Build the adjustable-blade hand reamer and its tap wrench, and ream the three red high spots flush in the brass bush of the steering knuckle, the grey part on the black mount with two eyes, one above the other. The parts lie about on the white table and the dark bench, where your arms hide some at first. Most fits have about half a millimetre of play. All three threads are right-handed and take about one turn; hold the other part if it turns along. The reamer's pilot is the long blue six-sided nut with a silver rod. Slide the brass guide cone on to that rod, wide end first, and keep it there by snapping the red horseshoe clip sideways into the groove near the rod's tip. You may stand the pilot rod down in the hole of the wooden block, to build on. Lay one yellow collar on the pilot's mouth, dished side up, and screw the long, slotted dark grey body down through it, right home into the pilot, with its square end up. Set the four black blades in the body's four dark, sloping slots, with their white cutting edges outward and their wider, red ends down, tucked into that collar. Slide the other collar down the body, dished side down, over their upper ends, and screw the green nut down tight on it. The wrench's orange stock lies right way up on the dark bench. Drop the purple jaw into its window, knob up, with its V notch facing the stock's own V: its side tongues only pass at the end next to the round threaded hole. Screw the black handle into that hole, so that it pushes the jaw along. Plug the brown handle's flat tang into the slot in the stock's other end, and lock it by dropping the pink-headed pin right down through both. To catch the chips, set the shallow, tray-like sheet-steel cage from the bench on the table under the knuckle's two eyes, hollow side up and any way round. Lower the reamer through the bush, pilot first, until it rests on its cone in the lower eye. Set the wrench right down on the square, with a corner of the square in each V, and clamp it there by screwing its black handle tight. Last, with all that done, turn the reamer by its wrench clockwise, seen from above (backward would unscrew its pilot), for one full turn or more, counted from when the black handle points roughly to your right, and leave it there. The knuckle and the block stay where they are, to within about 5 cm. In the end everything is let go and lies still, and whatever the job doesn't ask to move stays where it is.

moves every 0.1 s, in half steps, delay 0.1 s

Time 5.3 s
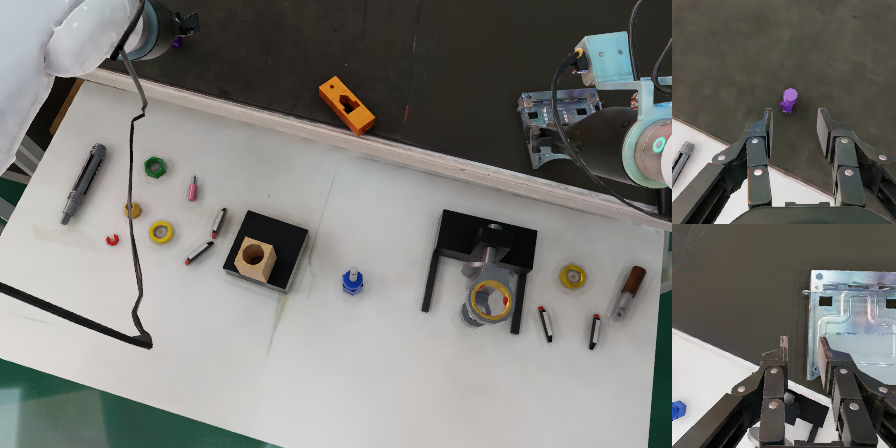C568 R571659346492583556599501512023e595586242 L442657387489577563598500517037e425578278

R507508507 L492504512504496501500
R505506507500504498500 L494504513504496501500
R505506507 L492504514502496502500
R503506506500502498500 L496502511
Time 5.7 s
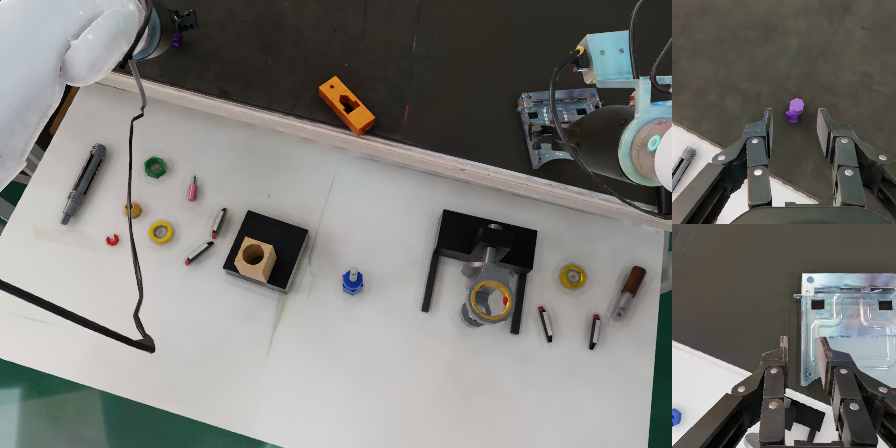C568 R572660348495582556600500509023e595586243 L440658390486575564598500521037e426579278

R503504504 L497502505
hold
hold
hold
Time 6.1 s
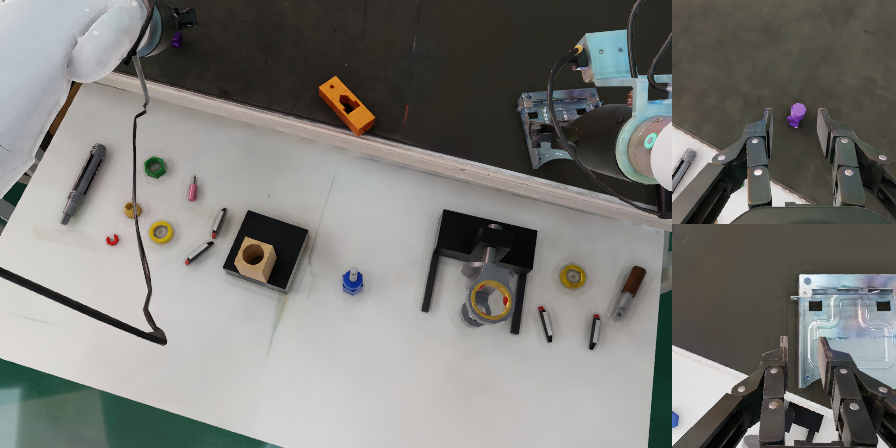C568 R573660348496583556600499508023e594586243 L440658391486575564598500521037e427579278

hold
R499514506 L501510506502500502500
R499524514 L502520510
R497532517 L502528512
R495530517 L503524516
R496524511 L502520512
